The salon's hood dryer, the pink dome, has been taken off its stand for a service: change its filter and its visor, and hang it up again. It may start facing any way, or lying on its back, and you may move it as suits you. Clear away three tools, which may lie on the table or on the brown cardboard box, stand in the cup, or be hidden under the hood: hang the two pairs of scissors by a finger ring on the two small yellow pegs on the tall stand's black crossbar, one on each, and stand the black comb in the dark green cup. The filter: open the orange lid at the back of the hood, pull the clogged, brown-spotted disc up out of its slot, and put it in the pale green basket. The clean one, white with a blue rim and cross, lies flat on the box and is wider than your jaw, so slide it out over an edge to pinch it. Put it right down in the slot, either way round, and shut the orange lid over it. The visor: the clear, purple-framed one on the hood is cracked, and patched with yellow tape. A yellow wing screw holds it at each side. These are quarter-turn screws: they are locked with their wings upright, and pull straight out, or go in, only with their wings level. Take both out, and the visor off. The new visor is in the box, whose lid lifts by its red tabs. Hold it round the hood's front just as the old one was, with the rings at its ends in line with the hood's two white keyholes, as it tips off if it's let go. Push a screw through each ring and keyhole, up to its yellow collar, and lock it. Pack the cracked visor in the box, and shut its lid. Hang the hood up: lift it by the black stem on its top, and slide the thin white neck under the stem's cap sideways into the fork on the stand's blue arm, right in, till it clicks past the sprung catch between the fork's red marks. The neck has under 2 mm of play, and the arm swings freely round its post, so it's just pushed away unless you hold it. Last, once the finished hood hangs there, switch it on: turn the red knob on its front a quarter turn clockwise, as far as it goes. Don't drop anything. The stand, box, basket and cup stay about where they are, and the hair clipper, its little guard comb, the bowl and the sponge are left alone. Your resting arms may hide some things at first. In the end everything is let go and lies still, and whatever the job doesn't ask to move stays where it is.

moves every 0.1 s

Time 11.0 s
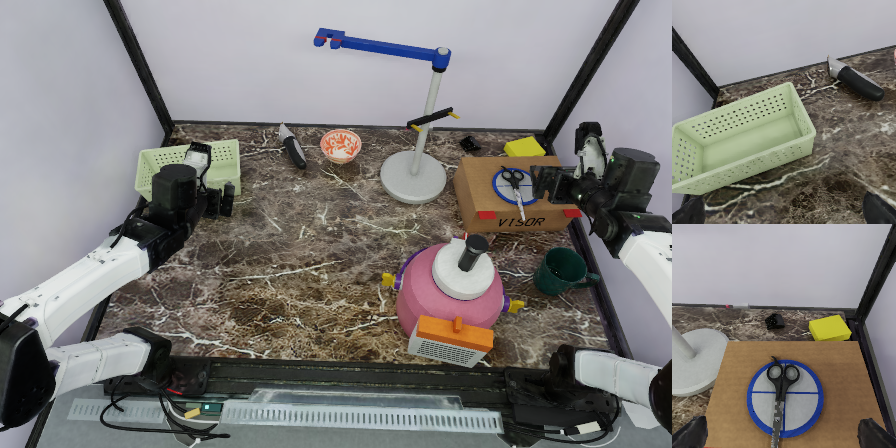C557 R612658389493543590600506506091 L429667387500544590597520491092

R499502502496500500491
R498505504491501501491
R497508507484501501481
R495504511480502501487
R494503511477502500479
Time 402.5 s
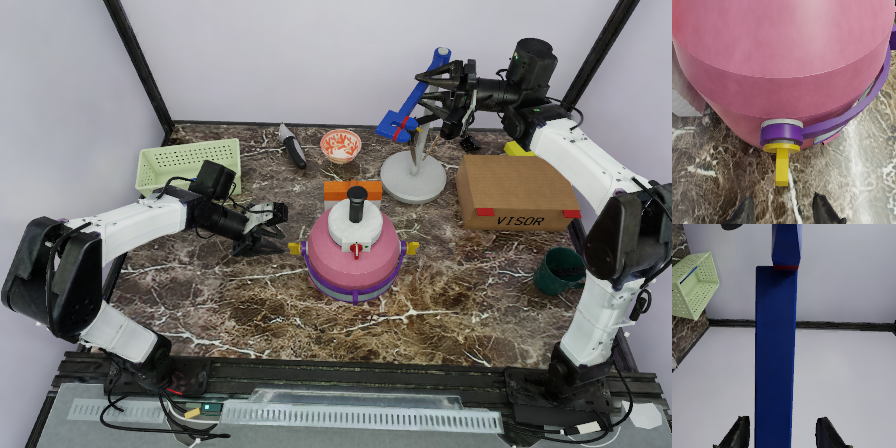C557 R535621405401501516498400499039 L469689361578563500501498400033

R498499502496501500500
R497503501496501500500
R505503499497500500500
R513502498
R517502497
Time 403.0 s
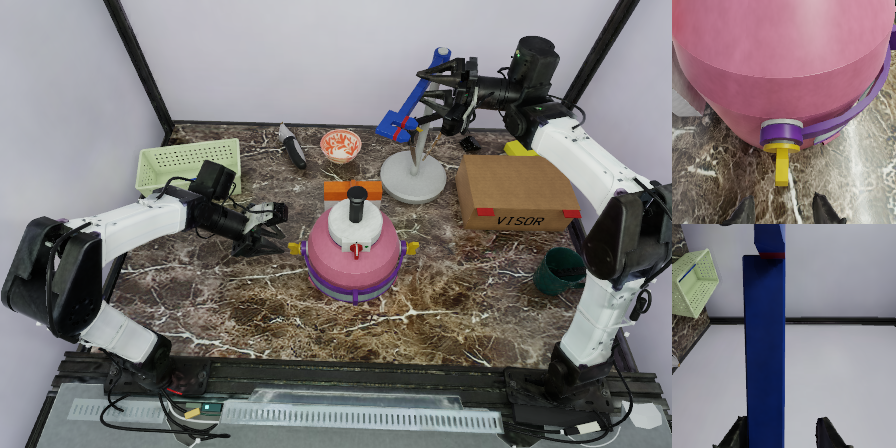C557 R536620406402502518499400502039 L469689361578563500501498400033

R518502495
R516502492
R513500488
R512496486501497500500
R512494485502497500500
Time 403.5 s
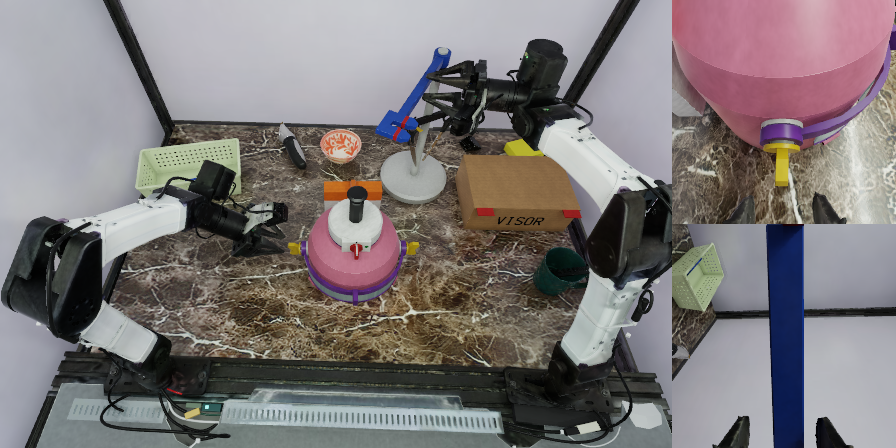C557 R541623409402503521498400505039 L469689361578563500501498400033

R513492484502497500500
R511492484502497500500
R507493484502497500500
R504495485503497500500
R503496486503497500500
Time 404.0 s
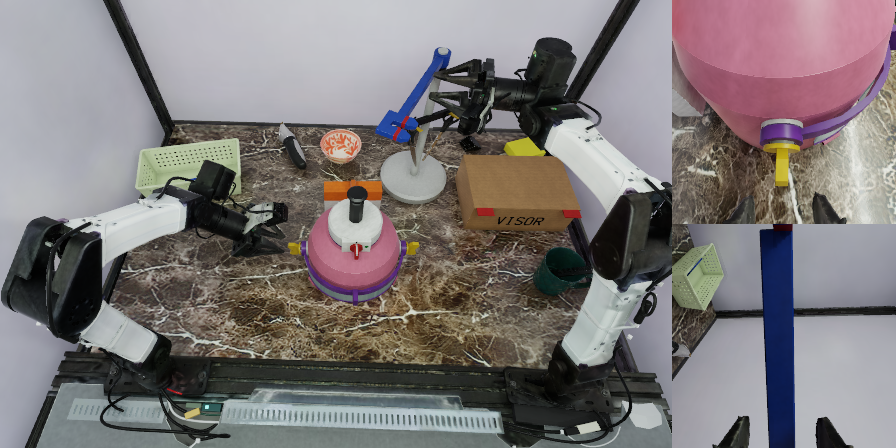C557 R544621408402503521498400505039 L469689361578563500501498400033

R503496487503497500500
R503495487503497500500
R502494488503497500500
R502494492503498500500
R501497496
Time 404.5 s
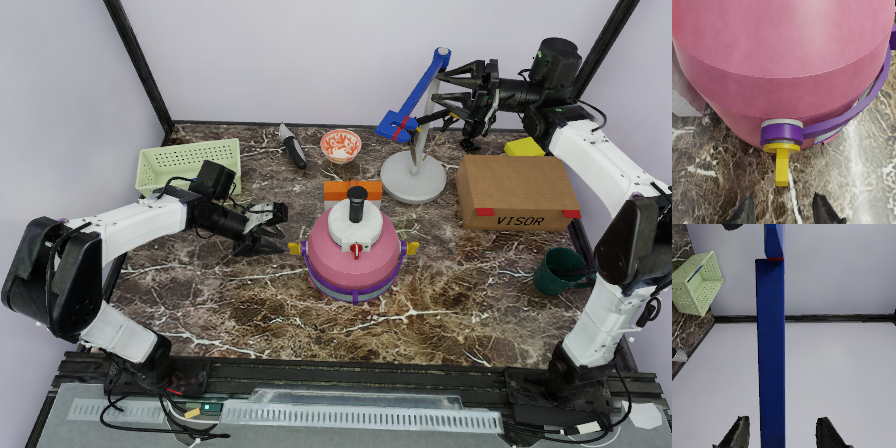C557 R544619404402502518498400502039 L469689361578563500501498400033

R500502500
R500504502
R500504503
R500503503
R500503502
R500502502
R499502502
R499502502
R499502502
R500502502
R500502502
R500502502
R500502502
R500502502
R500502502
R500502502
R500501502
R498504498495502500500 L503494503497498498500
R497506494491503500500 L507488507494495496500
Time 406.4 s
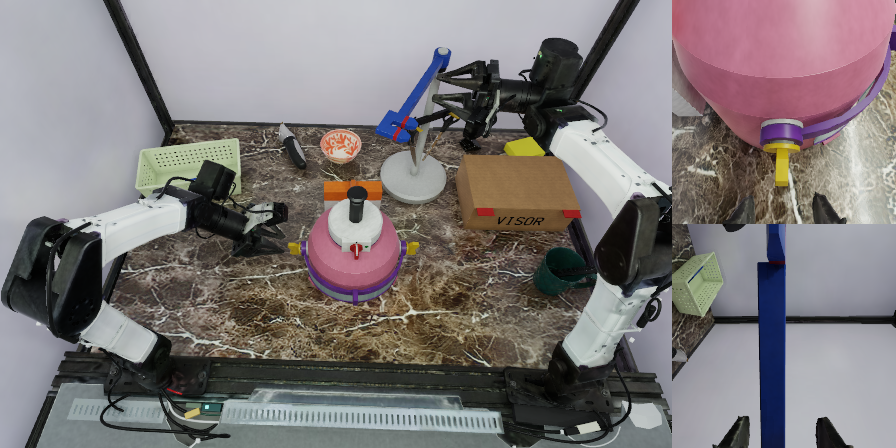C557 R545620404402503518498400503039 L469689361578563500502497400033

R494510487484506501500 L513477514489491492505
R492509480480508501500 L519466521485488489505
R491501471478509502506 L524458525482486486506
R488493466479510503506 L527455525479486484500
R489494466478511503506 L528455523477487483506
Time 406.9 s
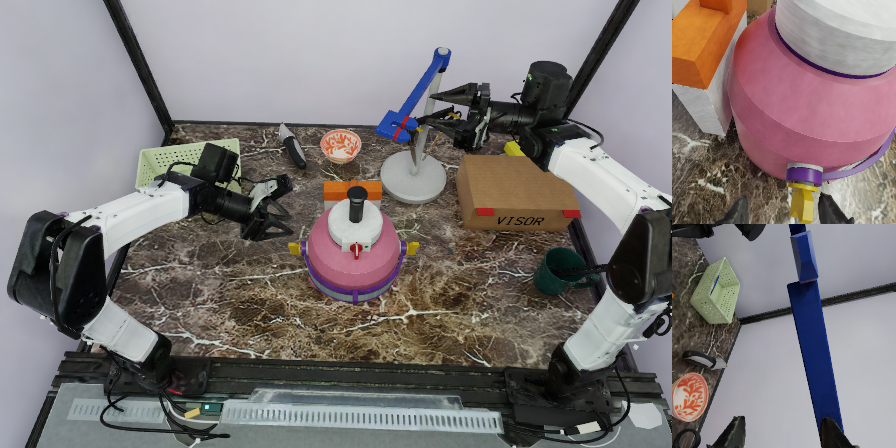C557 R542628398404508527500404530045 L475678368583556502517480404041

R490500469477512503500 L528454523476487483500
R494500479482510503500 L521465517482491487500
R494503480482511503500 L520464517482492487500
R494504478481512503500 L521462518481492487500
R494502479485509503500 L518468516485494488500
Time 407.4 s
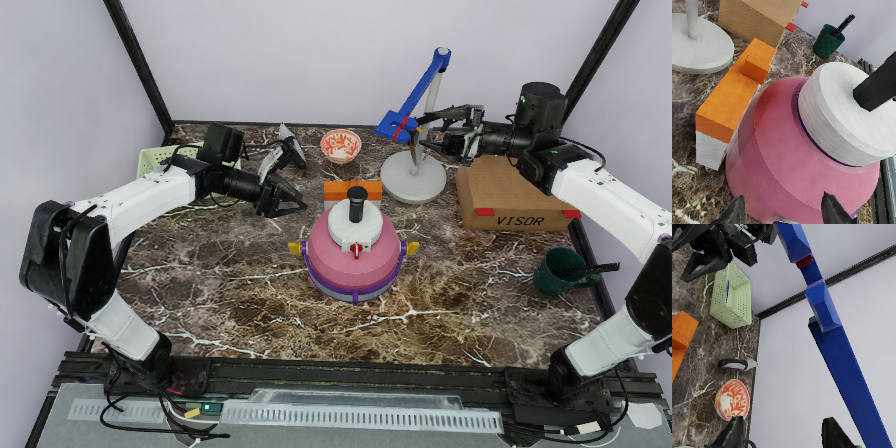C557 R539633391407514535506413550047 L481669374589546502525457413044

R493500474484509504506 L521464518484495487506
R494499474484511505506 L521462518482495487506
R495501477486510505500 L519465516485496489500
R493501473485510506500 L521462517484496488505
R493501473484512507500 L521460517482496487500
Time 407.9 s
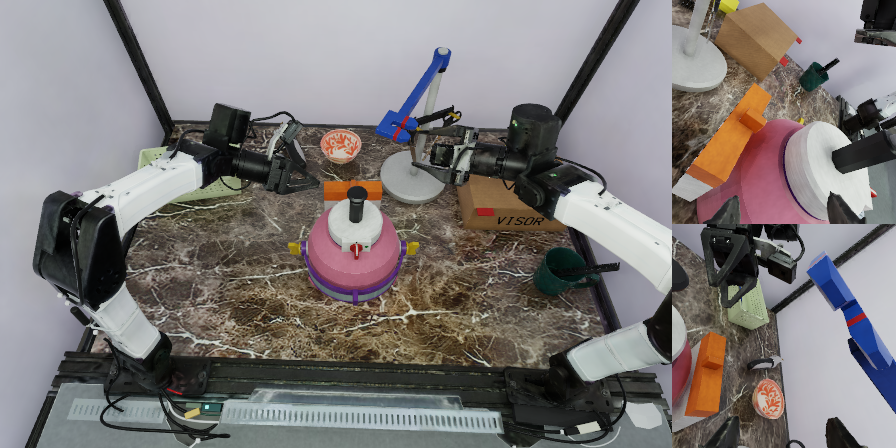C557 R536637382411520541513425565052 L487659379593537502526439426050

R494500477486510506500 L519465515485497489500
R493500474486511507506 L520462517484498488500
R494499474485512508506 L521460517482498488500
R495502476487511507505 L519464516485499489500
R493501473486511509500 L520462516483499489506
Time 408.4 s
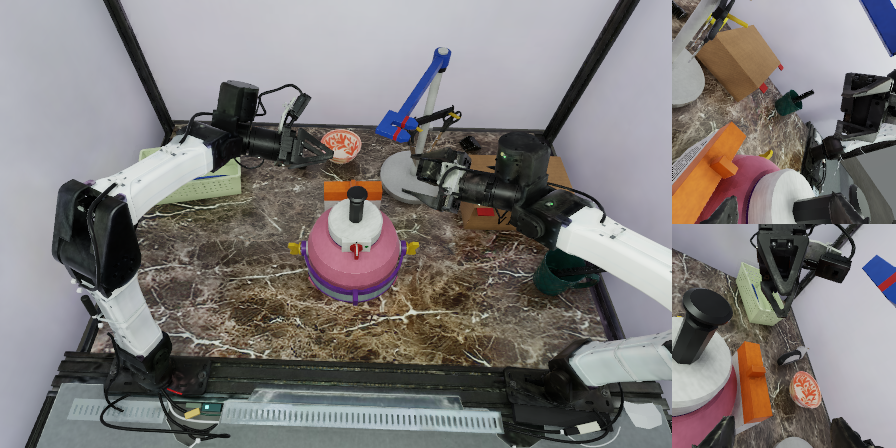C557 R532642372415525546524441577057 L494647386596527500522421442053

R494501474485513510500 L521461516481499489506
R495500478487511509500 L519464514485500490505
R494499475486512511500 L521462515484500490500
R494499476485514512500 L522461515481501489500
R496499479488512511500 L519466514484501491500
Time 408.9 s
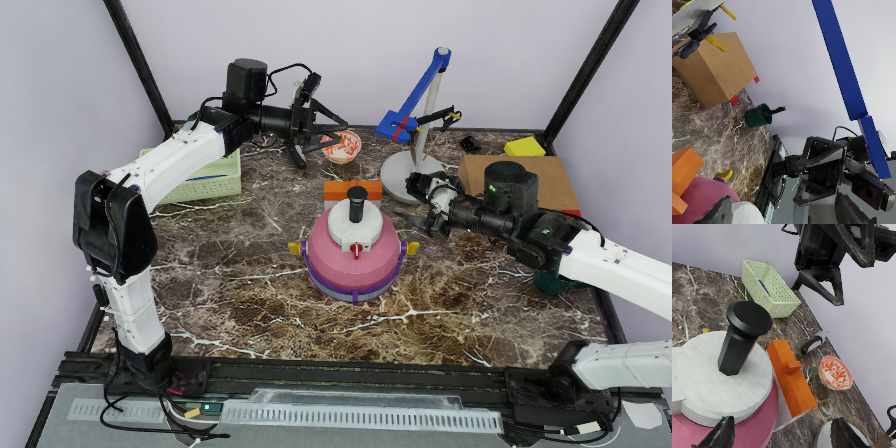C557 R528648362419530551536458583058 L501637391598518498515409462059

R494498478487513513500 L523465514483502490500
R494498480486515515500 L525464513480503490500
R496495486489513513500 L521469510485503491500
R493493485489514515500 L523472508484504492500
R493490491488517517500 L523474506482504493500
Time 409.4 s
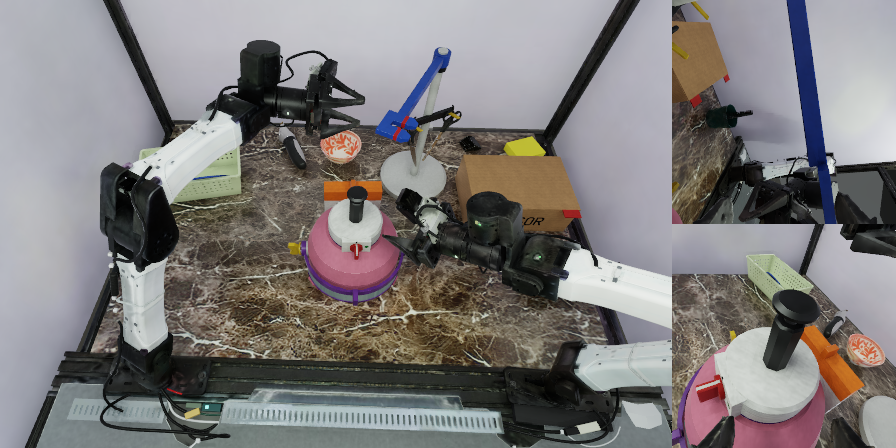C557 R524654352424535555550477584058 L510627396599507492506401485059

R491492493488518518500 L526474506482505493500
R488493494489518519500 L526479504483505494500
R491492503492517517500 L527487500488504496500
R493491507495514514500 L526490499494502497500
R495488508497511513505 L524491498498501497500
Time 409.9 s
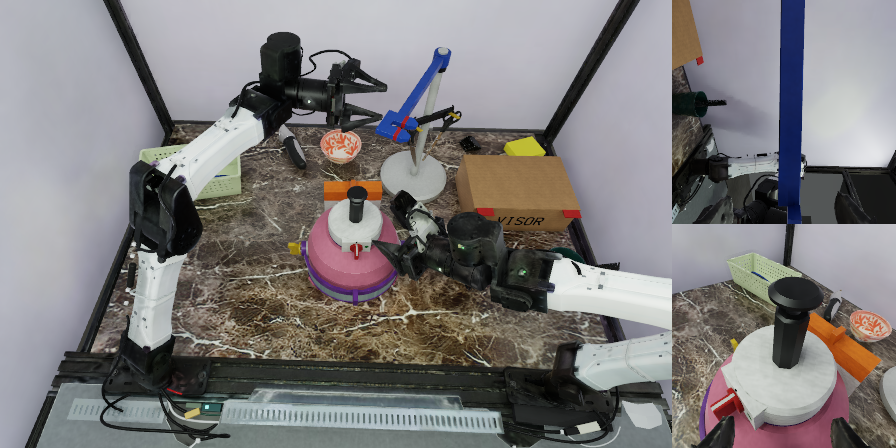C557 R521657350430535563565493576058 L521623396599502485502400503059

R495485506499508512500 L518491500
R492484506501505510500 L510492504502498498500
R489484506502503509500 L504493507503497498500
R488483507503501509500 L502494507503496498500
R487480508503501509500 L502495507502496498500
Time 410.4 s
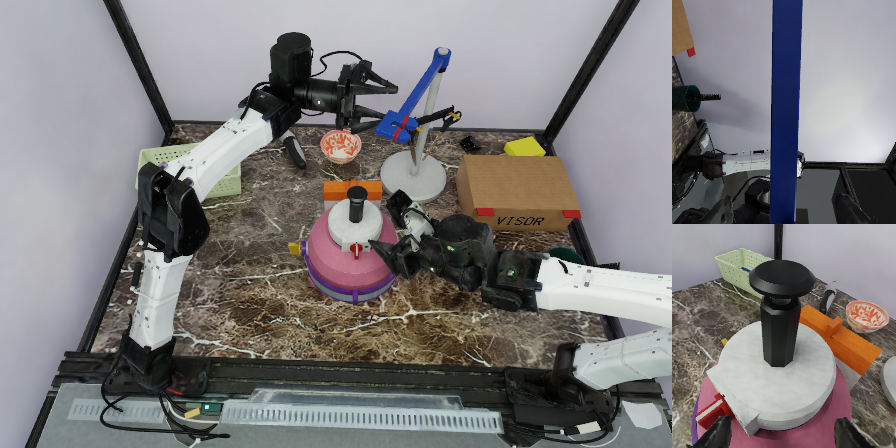C557 R520661352433537565568496573062 L524622394598501483501400504059

R487476509504501510500 L502496507502496498500
R485474508504500510500 L501496507503496498500
R485472509504500511500 L501496506503497499500
R488470507505500511500 L501498505
R490469505505500511500 L500498503
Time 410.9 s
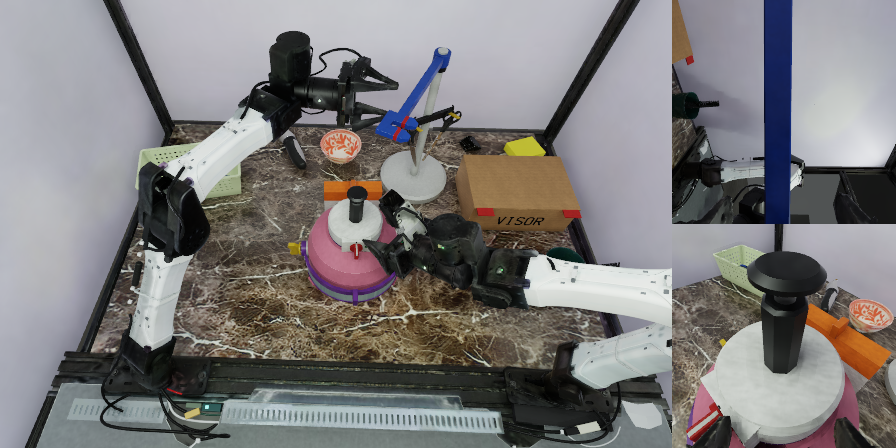C557 R518662354434537565569496573062 L524621396599500486500400503059

R492469504505500511500
R492470504504500511500
R492471504504500510500
R492471504504500510500
R493474503504500509500
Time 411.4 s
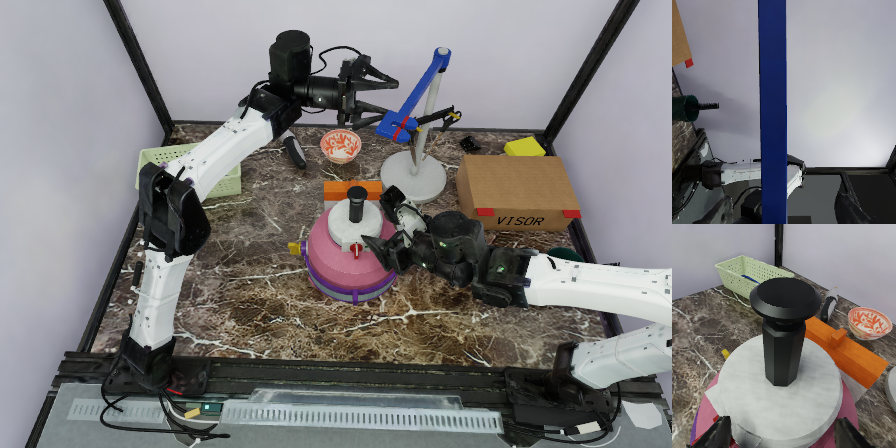C557 R517660354433534565569497573062 L524621396599500486500400502059

R495481502503500507500
R498490501501500504500 L500502499
R499496500 L501502500
hold
hold
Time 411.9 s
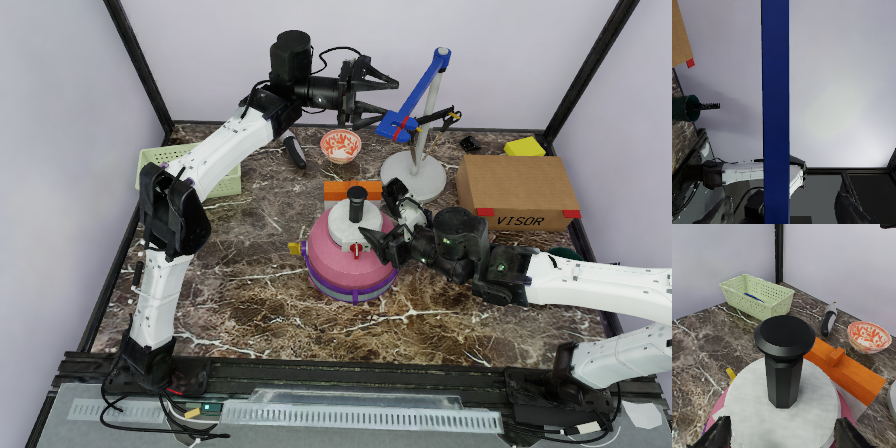C557 R515654355431528566569499572062 L525621396599500486500400502059

R501502499
R501502500
R501502499
R501502499
R501502500
R501502499
R501502499
R501502499
R501502500
R501502499
R501502499
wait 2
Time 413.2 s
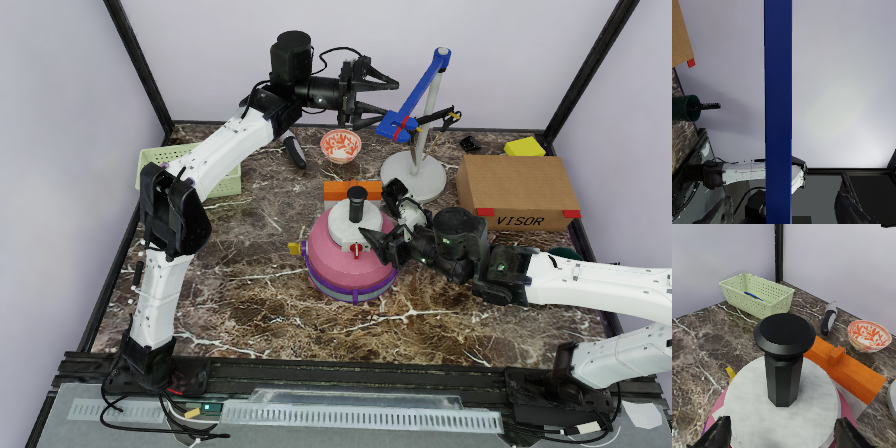C557 R516655355431528566569499572062 L525622396599500486500400502059

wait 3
R494502506501500501500 L506500499
R487504512 L514501498
R482506516502500502500 L518502498
R479505519502500503500 L521506498
R480500516503500504500 L519508499497499501500
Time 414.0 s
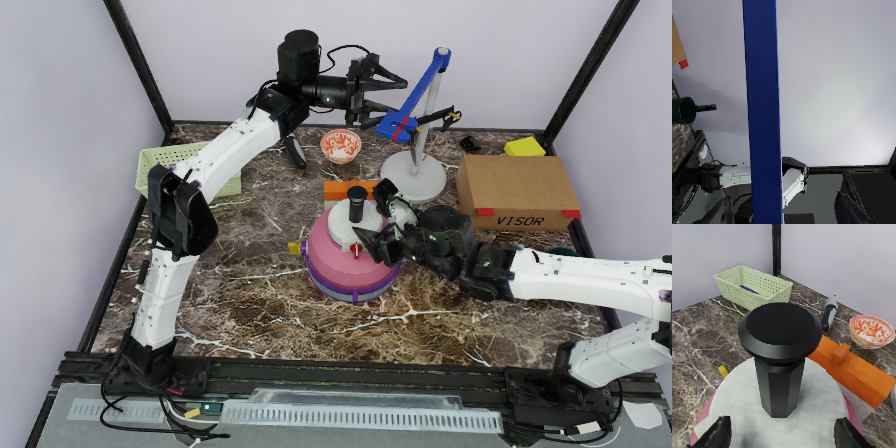C557 R513660359432531567570499572062 L529620395599499485499400500059

R485493512504500505500 L512507502497498501500
R486489510504500506500 L509505503497498501500
R488491510504500505500 L507504503497498501500
R487493511504500504500 L508503503497498501500
R487495511503500504500 L509505501496499501500
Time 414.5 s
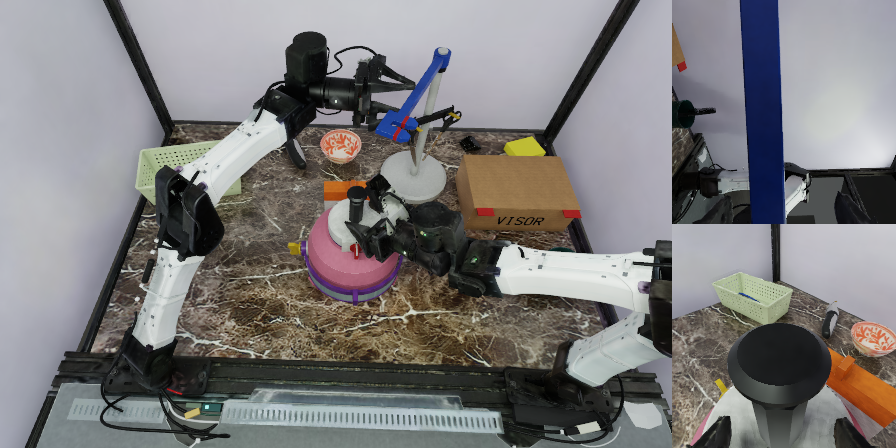C557 R509660362432528567570500571062 L532620395599499486499400499059

R488496510503499503500 L510506501496499501500
R488495510503499503500 L510506501496499501500
R490494508503499503500 L508506502497499501500
R492494506503500503500 L505505502497499502500
R493494504503500503500 L503504502497499502500
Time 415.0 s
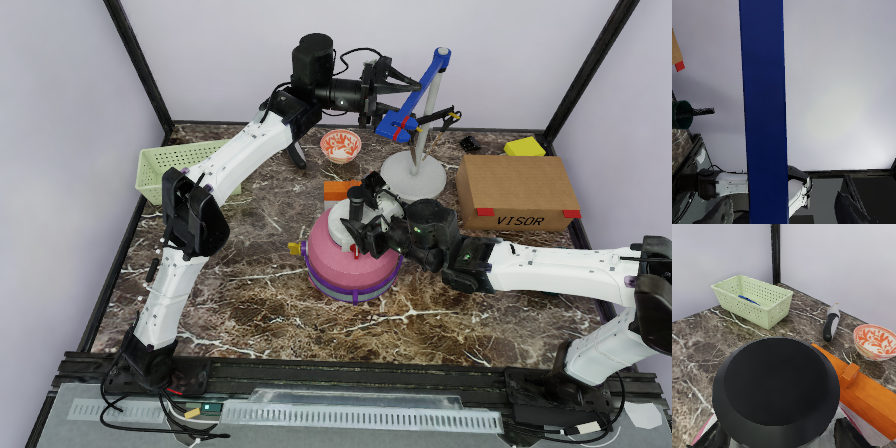C557 R507660363431527567570500571062 L534621394599499485499400500059

R494495504503500502500 L502504502497499502500
R494496503503500502500 L502505502497499501500
R494496503503499502460 L502506502497499501500
R495496503502499502460 L502506502
R497496502502499501460 L502507502
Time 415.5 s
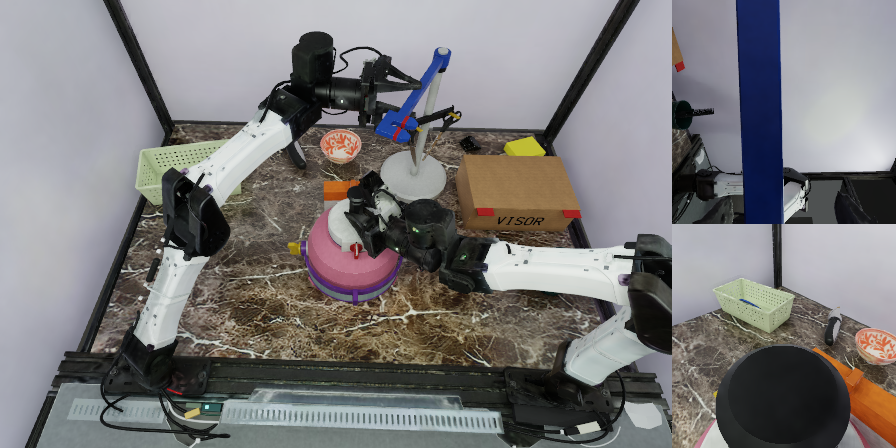C557 R506660364431525567570501572026 L534620395599499486499400501059

R499496501501500501475 L502506501
R499496502501500501475 L502506501
R499496502501500501475 L501505501
R499496501 L500502500500500500460
R500496501 L500500500501500500460
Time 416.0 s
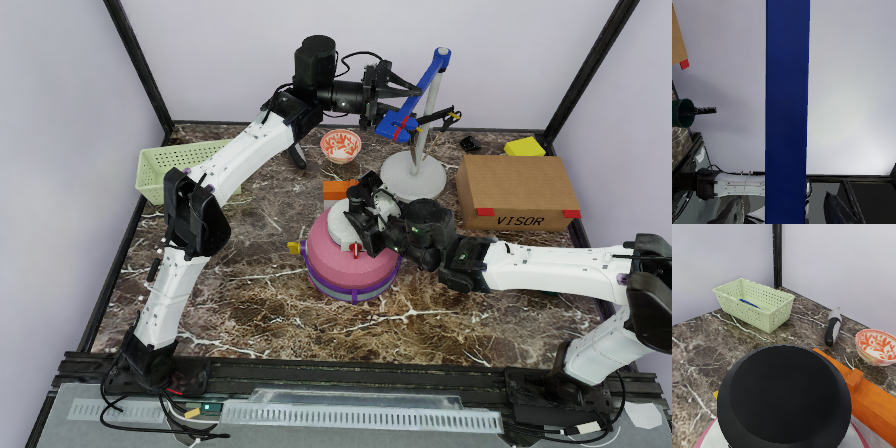C557 R506660364431525567570500572026 L535623395599500486500400504034

R500496501 L499497499501500499462
R500496501 L499496499501500499487
R500496501 L499498499500500500491
R500496500 L499498499499500501491
R500496500 L499498499499500501491
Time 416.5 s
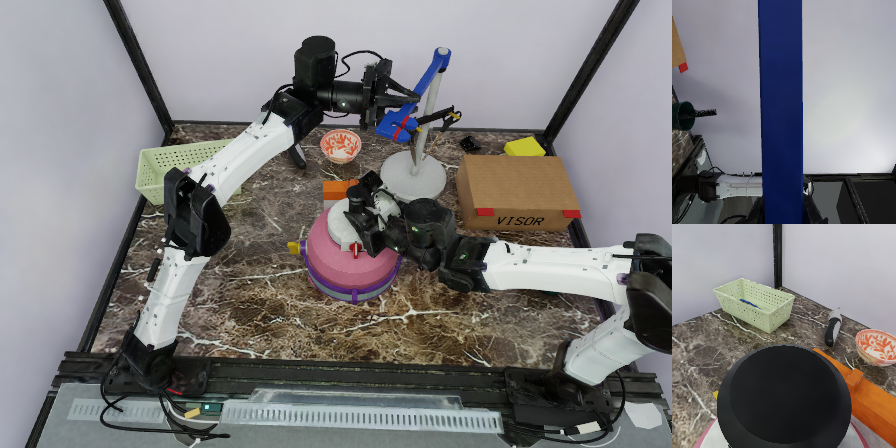C557 R506660364430525567569500572026 L535623395599499486499400501018

R500496500 L499498499
R500496500 L499498499
R500497500 L499498499
R500497500 L499498499
R500497500 L499498499
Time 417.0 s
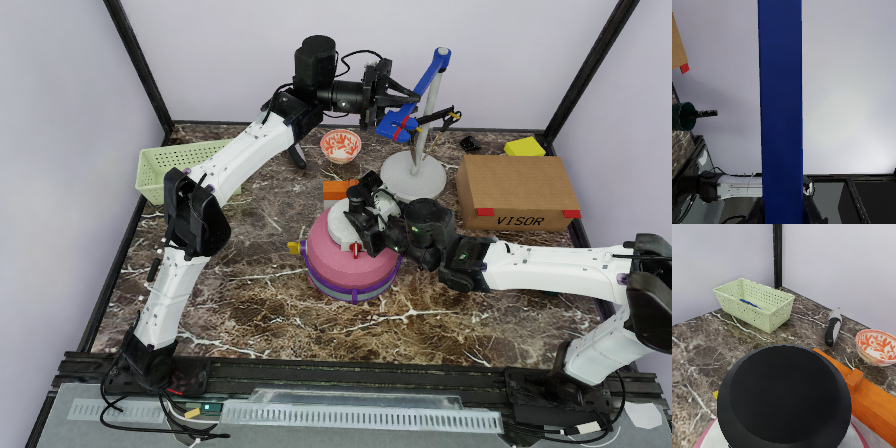C557 R506660364430525567569500572026 L535623395599500487500400501018

R500497500 L499498499
R500497500 L499498499
R500497500 L499498499
R500497500 L499498499
R500497500
R500497500 L500498499
R500497500 L500498499
R500497500
R500497500
R500497500
R500497500
R500497500
R500497500
R500497500
R500498500
R500498500
R500498500
R500498500
R500498500
R500498500
R500498500
R500498500
R500498500
R500498500
R500498500 L502499499499498499490
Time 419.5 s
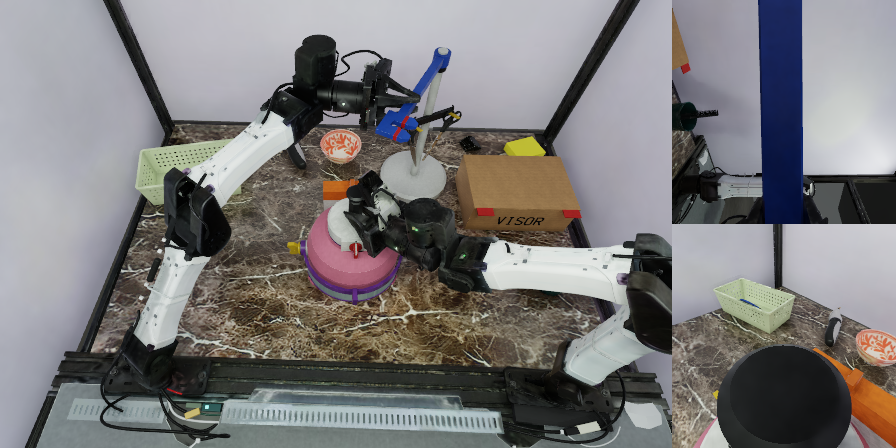C557 R506660364430525567569500572026 L535623395599500487500400501018

R500498500 L505499498499496499490
L508499497499494499490
R500498500 L510499496499492500490
L509499496500492501490
R500498500 L507499497500494501490
